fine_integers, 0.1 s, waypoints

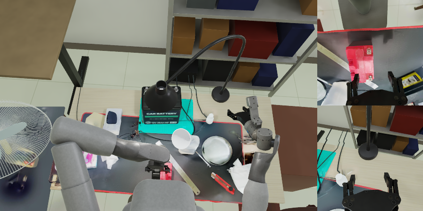R 573 -335 144, 78 21 -59, 27 -96 1, 72. L 249 37 120, -1 -1 -100, -1 100 -1, 71. Camera 29 24 1251, 44 3 -90, 7 -100 1
57270,-33516,14421,-26751,-3717,-13650,7240,24855,3711,12001,111,-31310,95,7070

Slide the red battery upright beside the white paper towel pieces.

57270,-33516,14421,-26751,-3717,-13650,7240,24911,2562,11983,296,-31366,-40,7240
